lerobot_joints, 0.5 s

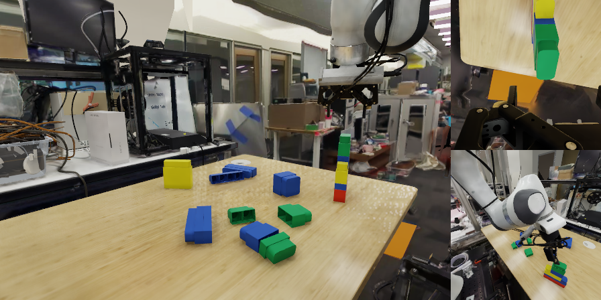R joints 30 9 -52 -142 -45 164 84, 500 -222 249, 21 -42 -88, 90 44 0, 87. Camera 106 499 316, 79 -58 -21, -59 -81 -1
{"j1.pos": 29.9, "j2.pos": 9.0, "j3.pos": -52.1, "j4.pos": -141.7, "j5.pos": -44.9, "j6.pos": 164.0, "j7.pos": 84.3, "grip.pos": 99}

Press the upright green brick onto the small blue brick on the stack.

{"j1.pos": 31.6, "j2.pos": 8.2, "j3.pos": -53.5, "j4.pos": -142.5, "j5.pos": -45.8, "j6.pos": 163.6, "j7.pos": 85.2, "grip.pos": 100}
